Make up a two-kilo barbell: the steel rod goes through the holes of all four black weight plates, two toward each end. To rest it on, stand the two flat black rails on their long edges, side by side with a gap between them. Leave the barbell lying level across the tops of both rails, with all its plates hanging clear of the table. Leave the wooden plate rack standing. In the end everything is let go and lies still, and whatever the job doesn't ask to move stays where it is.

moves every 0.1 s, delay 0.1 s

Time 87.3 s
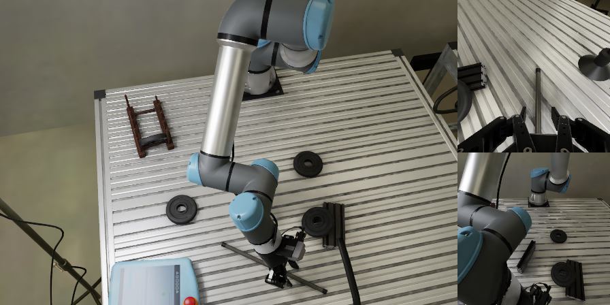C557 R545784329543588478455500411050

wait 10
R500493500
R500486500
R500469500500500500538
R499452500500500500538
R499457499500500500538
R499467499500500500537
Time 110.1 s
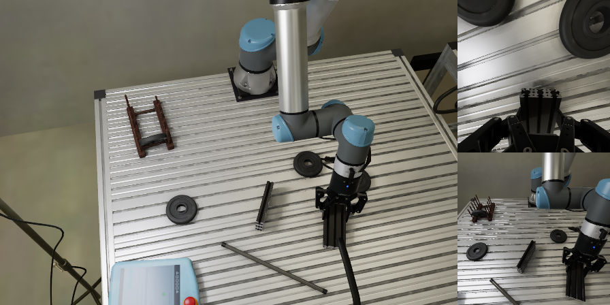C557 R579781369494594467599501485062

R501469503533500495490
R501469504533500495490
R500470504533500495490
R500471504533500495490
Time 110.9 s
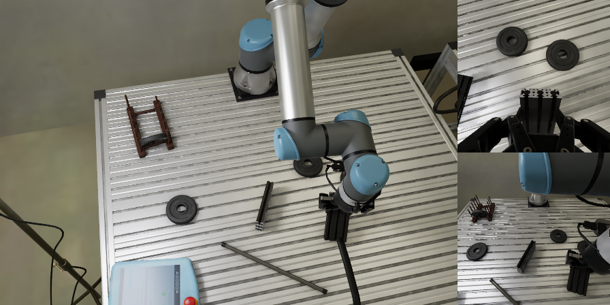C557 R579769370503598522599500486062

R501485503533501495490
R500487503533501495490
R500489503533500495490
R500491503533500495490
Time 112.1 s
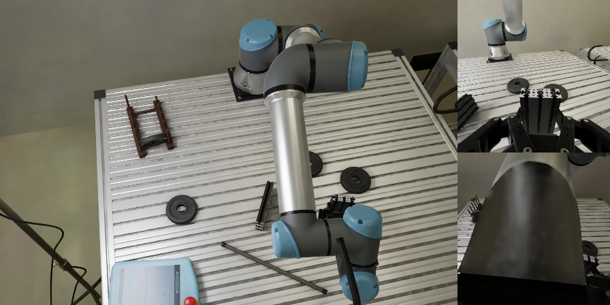C557 R580764372512553584599500485062

R500502500
hold
hold
hold
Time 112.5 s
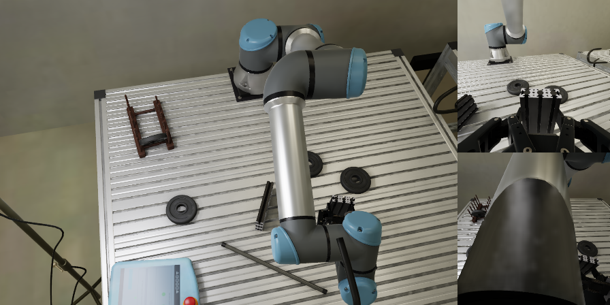C557 R579764372512550586599500486062

R501500500500500500519
R501500500500500500519
R501500500500500500519
R501500500500500500519
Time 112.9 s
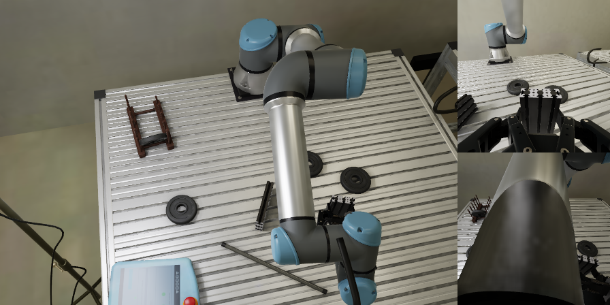C557 R580764372513550586599500485067

R500500500500500500508
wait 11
R501500500500509500500
R501501500500517500500
R502500499500525500500
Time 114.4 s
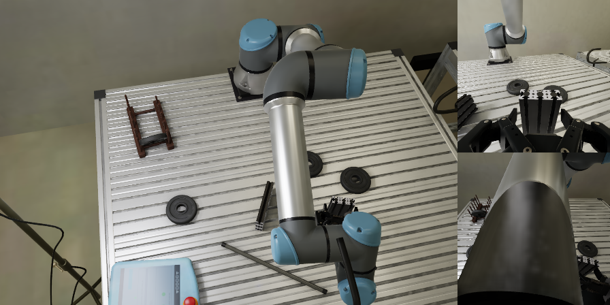C557 R580765372514550586599500484080

R502499498500530500500
R502499498500532500500
R502499497500533500500
R502499497500534500500
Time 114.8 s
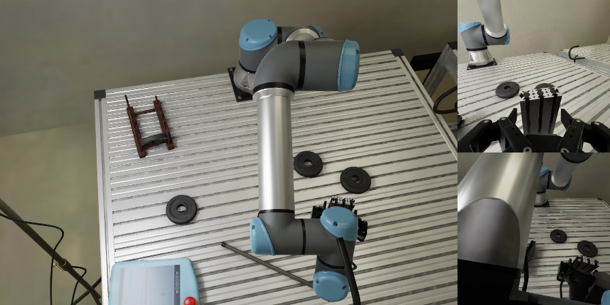C557 R580765372533550580592500462080

R502499497500534500500
R502499497500534500500
R501499497499534500500
R501498497499534500500
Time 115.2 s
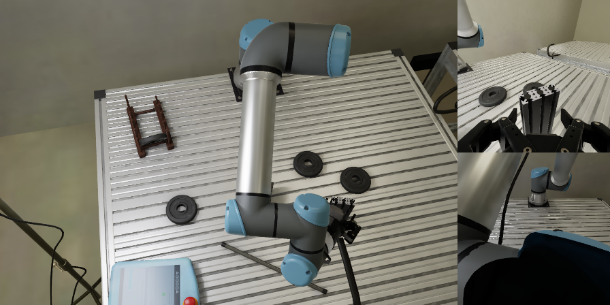C557 R581766371554550568578500438080

R501498497499534500500
R501498498500535500500
R501498498500535500500
R501498498500535500500
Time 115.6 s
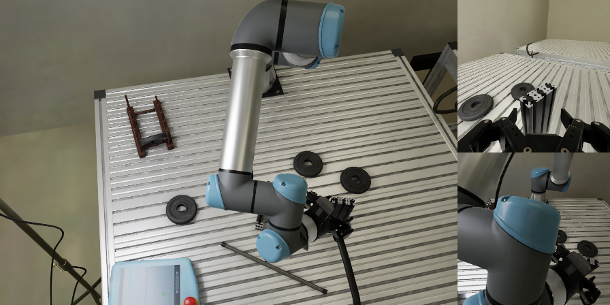C557 R581766371571550550557500418080

R501498497500534500500
R501497497500534500500
R500497497500534500500
R500497497500534499474
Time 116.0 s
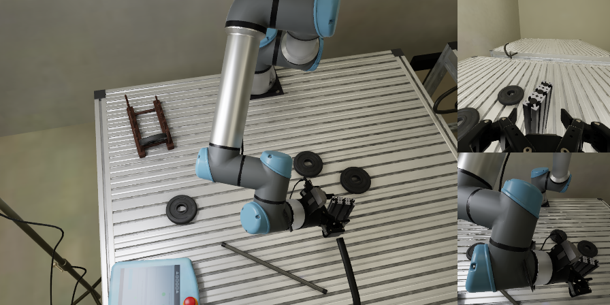C557 R581766370582550528532501405080

R500497497499534499474
R500497498499534499474
R500497498499534499490
R500497499500526499460
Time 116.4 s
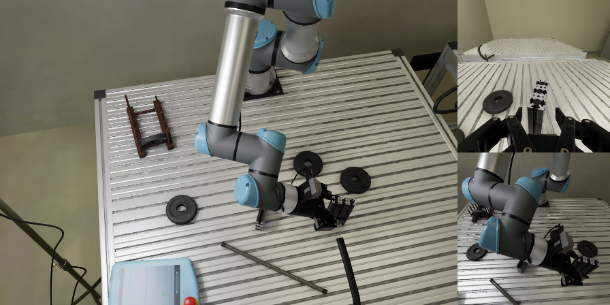C557 R581766369586550503503500400059

R500496499500518499460
R500496500500510499460
R500497500500505500460
R499497500500502500472
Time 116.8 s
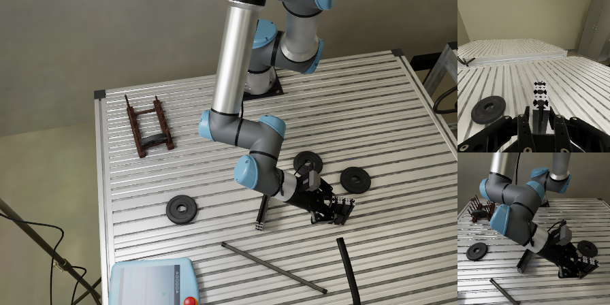C557 R581766369586550488486501401030

R499498500500501500488
R499498499499501500488
R500499499499500500488
hold
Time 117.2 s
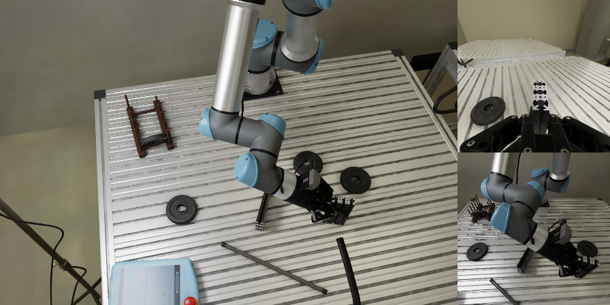C557 R581765369586550487484501401022

hold
hold
hold
R500496500
R500491500
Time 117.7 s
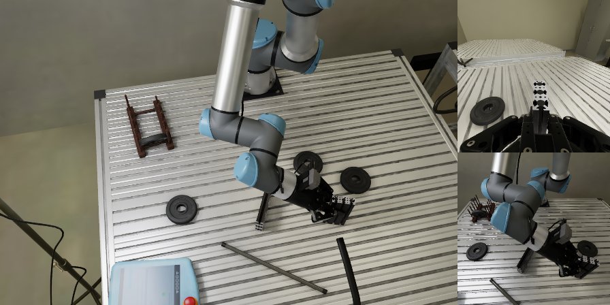C557 R581765369586550486484500401022

R500482500
R500473500
R498464501497496506490
R496458501493491512490
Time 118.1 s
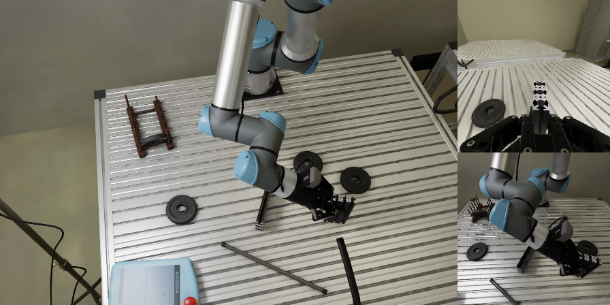C557 R581761369586550487485500401022

R494453502489487518490
R492450503487484521490
R490448503485482523490
R489447503485482524490
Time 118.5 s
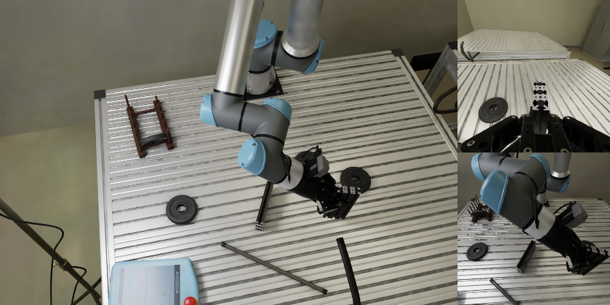C557 R580751369580560490495491401022

R487447504485481525490
R486447504484481525490
R484447504484481525490
R483446504484481525490
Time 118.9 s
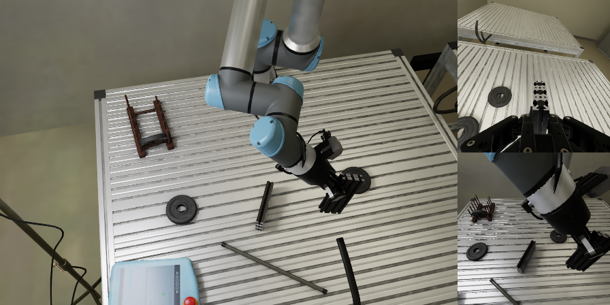C557 R577738370567574494513479403022

R487459503488486519490
R491471502492491513490
R495484502496495507490
R497492501498497503490
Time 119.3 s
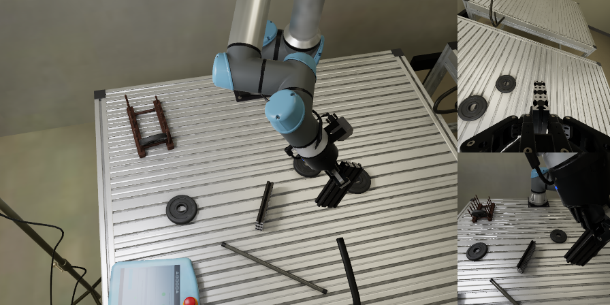C557 R574728371555583493529473408022

R499496501
R499498500
hold
hold
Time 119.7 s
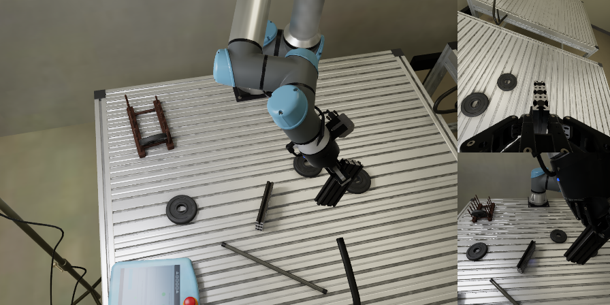C557 R573726371553584493532473409022

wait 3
R500503500499500501490
R499511499498498503490
R498523497495494507490
R497538496492490512490
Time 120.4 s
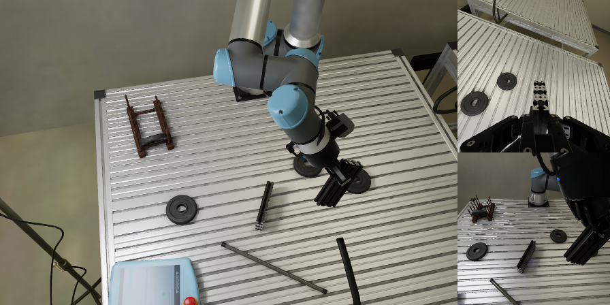C557 R573727371552585493533472410022

R496552495489486516490
R494564494486482520490
R493572493483479524490
R491576493481476527490
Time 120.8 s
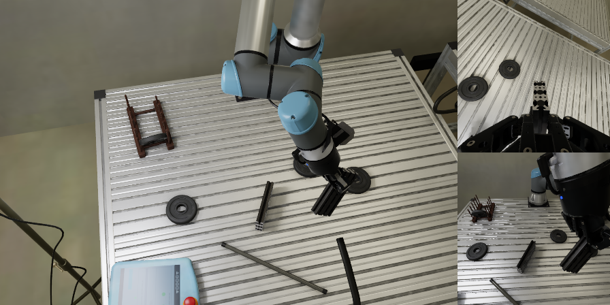C557 R572737370543590490545469416022

R490577494479475530490
R490574496479474531490
R489569498478474532490
R489562501479475533490
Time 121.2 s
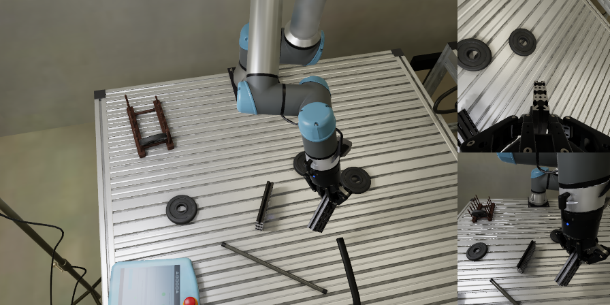C557 R570756368523596481568471433022

R489553504480476532490
R490544507481478531490
R490534510482481529490
R491526512484483526490
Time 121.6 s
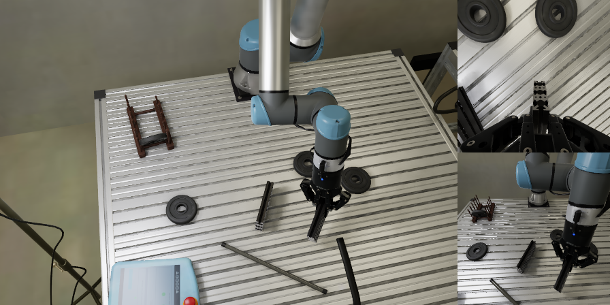C557 R567769368502594467587482453022

R492519513486486523490
R493513512489489518490
R494509510492493513490
R496506507495496509490
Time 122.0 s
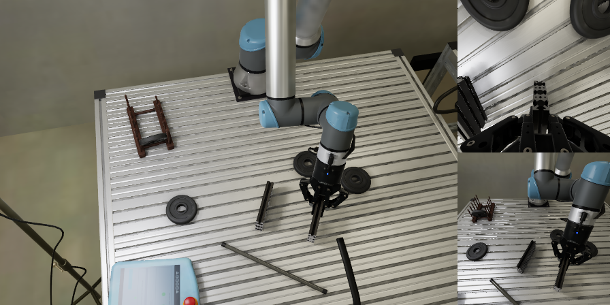C557 R565774370488589456594495466022

R498504505498498505490
R499503503499499503490
R500502502
R500502502
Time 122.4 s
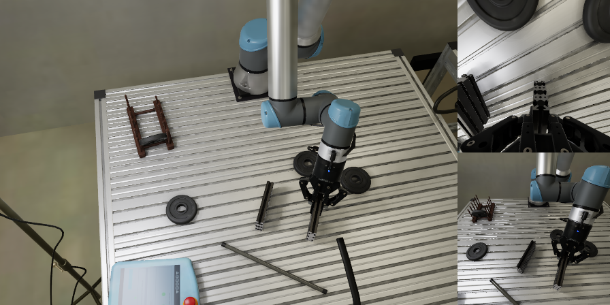C557 R564774372485587452595499469022

R500502502
hold
hold
hold
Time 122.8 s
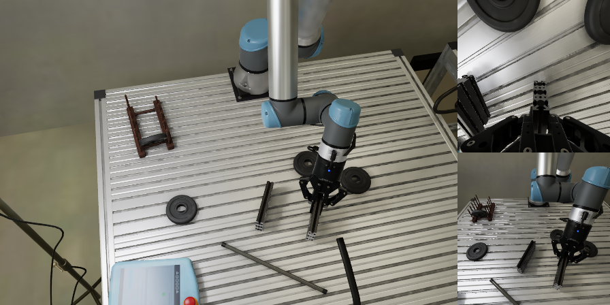C557 R564775372484586452595500469022

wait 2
R500504500
R501508501500499500490
R501511501
R501511501
R500510501
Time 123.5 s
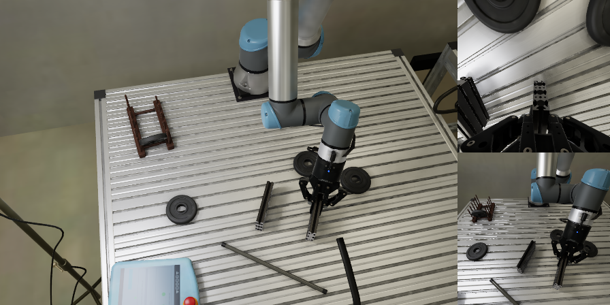C557 R565776372484587452595500469022

R500508500500499500490
R500506500
R500505500
R500503500
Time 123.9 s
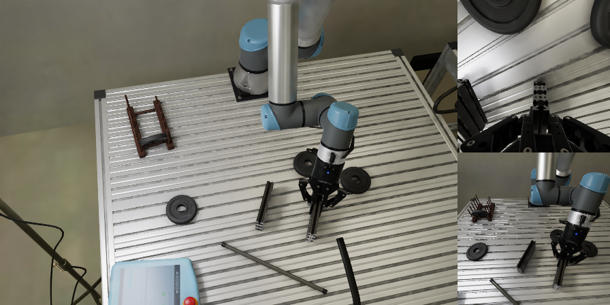C557 R565779373485587452595500470022

R500503500
hold
hold
R499500499500500500528
